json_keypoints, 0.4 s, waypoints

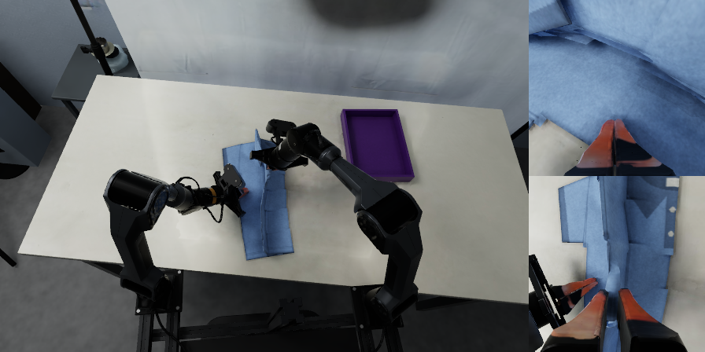R 350 15 137, 17 31 -93, 11 -95 -30, 11. L 315 94 14, 43 -60 -68, -81 -58 0, 0. Camera -104 21 952, 46 1 -89, 7 -100 2
{"right": {"points": [329.9, -22.8, 249.0, 348.2, 29.6, 141.5, 351.6, 0.1, 132.2]}, "left": {"points": [263.2, 165.6, 95.2, 306.6, 87.9, 14.1, 322.9, 99.5, 14.2]}}

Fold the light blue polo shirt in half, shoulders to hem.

{"right": {"points": [339.7, -93.4, 280.6, 355.3, -35.7, 176.1, 357.4, -53.9, 168.3]}, "left": {"points": [262.1, 165.8, 93.2, 305.4, 91.0, 9.3, 321.4, 103.0, 9.3]}}
